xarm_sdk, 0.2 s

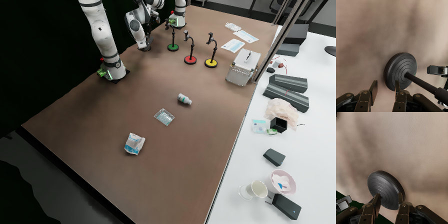R -7 -145 57, -30 53 -79, -7 -84 -53, 33. L -69 4 73, 17 -57 -80, 38 -72 59, 33. Camera 816 -1084 765, -29 49 -82, 85 52 1
right.set_servo_cartesian([-6.8, -144.9, 57.0, -146.2, 17.1, 6.1])
right.set_gripper_position(322)
left.set_servo_cartesian([-68.5, 4.2, 73.2, 143.9, 5.4, 24.0])
left.set_gripper_position(318)

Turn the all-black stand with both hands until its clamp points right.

right.set_servo_cartesian([-43.0, -171.6, 64.9, -142.3, 8.6, 14.6])
right.set_gripper_position(314)
left.set_servo_cartesian([-68.2, -5.6, 64.5, 144.9, 0.9, 13.1])
left.set_gripper_position(310)
